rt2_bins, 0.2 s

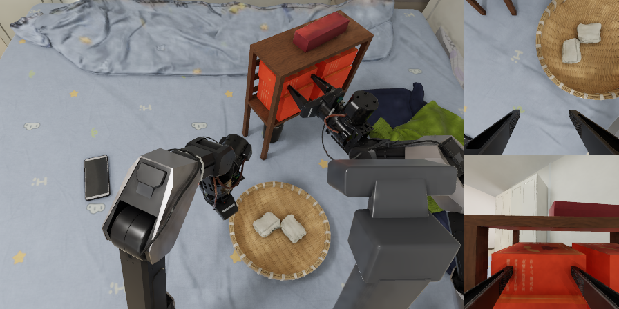R 562 -29 322, 88 48 3, 48 -88 1, 71. L 293 205 168, 3 4 -100, -84 -55 -5, 62. Camera 0 194 876, 53 -4 -85, -4 -100 2

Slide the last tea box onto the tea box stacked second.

0 129 127 129 128 128 128 61 128 128 128 128 128 128 86
